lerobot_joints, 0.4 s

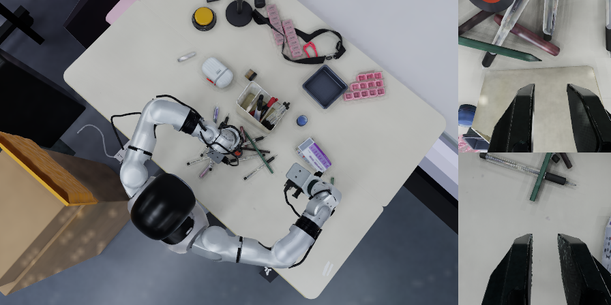R joints -76 -76 69 28 36 -3 86, 295 -208 133, -4 53 -85, 100 7 -1, 16. L joints -95 38 -88 -7 25 -9 -70, 299 15 83, 37 -1 -93, 3 100 0, 21. Camera 138 -98 1328, 8 8 -99, 63 -77 -1
{"right_j1.pos": -76.0, "right_j2.pos": -75.6, "right_j3.pos": 68.7, "right_j4.pos": 27.6, "right_j5.pos": 36.4, "right_j6.pos": -2.6, "right_j7.pos": 85.7, "right_grip.pos": 20, "left_j1.pos": -95.4, "left_j2.pos": 38.1, "left_j3.pos": -88.3, "left_j4.pos": -7.3, "left_j5.pos": 25.0, "left_j6.pos": -8.7, "left_j7.pos": -70.1, "left_grip.pos": 26}

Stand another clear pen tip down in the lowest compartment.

{"right_j1.pos": -76.0, "right_j2.pos": -75.6, "right_j3.pos": 68.7, "right_j4.pos": 27.6, "right_j5.pos": 36.4, "right_j6.pos": -2.6, "right_j7.pos": 85.7, "right_grip.pos": 19, "left_j1.pos": -94.6, "left_j2.pos": 37.0, "left_j3.pos": -88.5, "left_j4.pos": 1.8, "left_j5.pos": 18.1, "left_j6.pos": -18.9, "left_j7.pos": -68.3, "left_grip.pos": 26}
